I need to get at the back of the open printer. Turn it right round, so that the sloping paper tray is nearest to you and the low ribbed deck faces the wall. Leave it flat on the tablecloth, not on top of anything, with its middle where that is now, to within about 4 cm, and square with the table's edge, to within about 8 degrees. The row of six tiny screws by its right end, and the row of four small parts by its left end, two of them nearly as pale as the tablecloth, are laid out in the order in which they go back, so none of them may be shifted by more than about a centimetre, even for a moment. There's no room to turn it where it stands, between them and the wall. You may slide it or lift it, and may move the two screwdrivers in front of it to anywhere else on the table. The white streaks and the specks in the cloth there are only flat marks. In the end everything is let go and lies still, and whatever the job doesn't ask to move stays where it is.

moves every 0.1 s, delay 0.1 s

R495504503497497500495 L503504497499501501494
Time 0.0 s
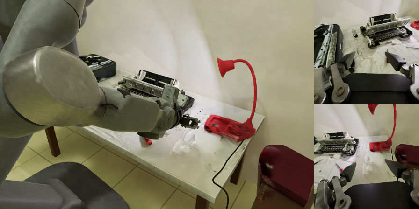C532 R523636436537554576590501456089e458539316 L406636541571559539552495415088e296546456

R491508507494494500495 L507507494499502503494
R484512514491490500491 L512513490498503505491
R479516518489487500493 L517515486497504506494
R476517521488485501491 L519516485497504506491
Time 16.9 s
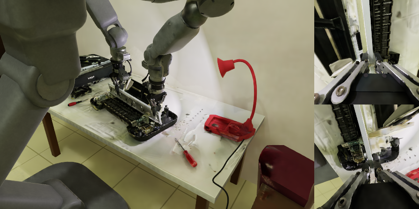C532 R498662480495599511582498557014e535523420 L449663531495600496418494444014e410508548

R500500500500500500500 L500500500500500500500
R500500500500500500500 L500500500500500500500
R511498503500507498500 L501501498499504500500
R504499502501504498500
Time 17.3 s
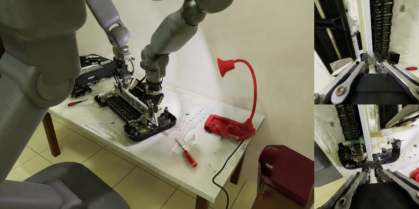C532 R495662478494599511586499551014e535521422 L452662534496600498413495451014e412507547

R503499503
R503499503e501504495
R503499503e501503495
R503499503
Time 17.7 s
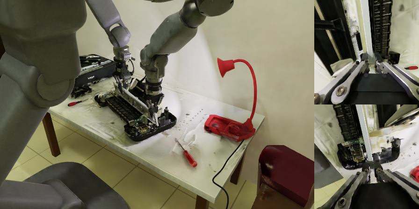C532 R495662478496599511587498549014e535523421 L452662534496600498412495452014e413507547

R503499502
R503499502
R500499500501500500500 L501500500
R496498497502501501500 L502499501
R489498493502502503500e501491502 L504498502501500499500
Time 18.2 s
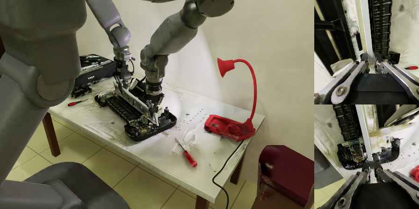C532 R496662478496599512587498549014e535523420 L452663534496600497412495452014e413507547

R484499490502502504500e501489505 L506497503e491505505
R478499486501500504500 L509496505501501499500e490506505
R473500483500501504500 L512495505
R468501480499505504500 L515496507501504498500
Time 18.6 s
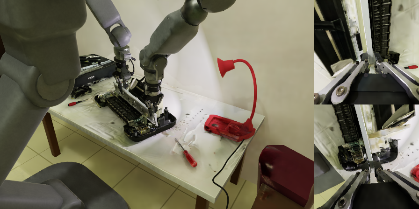C532 R494661478496598518589496546015e536520420 L452662534495600497412494454014e411508547

R464502479498508505500e498502508 L517496508502508497500
R459502479498511505500e496501514 L518496509502511497500e501502500
R461502481498510503500 L518496509501513498500e499504500
R460502482497511504500 L520496508501513498500
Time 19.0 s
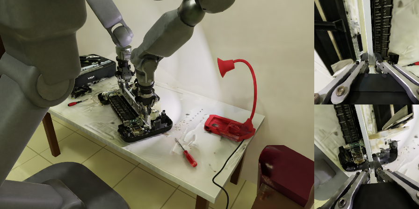C532 R487660475498598520595495531015e535521421 L455662535495600498406494466014e413509547

R455502482496512505500 L521496508501513497500
R452502484495513505500e491517517 L521496507501514498500
R451501487496513505500e489517520 L519496508502514498500e500505500
R453500490496513504500 L521495507502515498500e497507501
